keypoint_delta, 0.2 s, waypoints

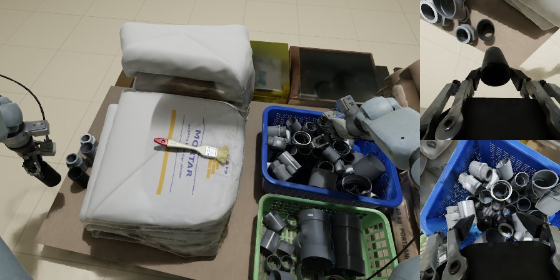R 406 818 508, -18 95 27, 89 4 45, 92. L -599 813 392, -17 98 -6, 36 0 -93, 58. Camera 1036, 0 84 54, 100 0 0

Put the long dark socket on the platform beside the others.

R508506506507506496515497500 L500500500485500538515500461
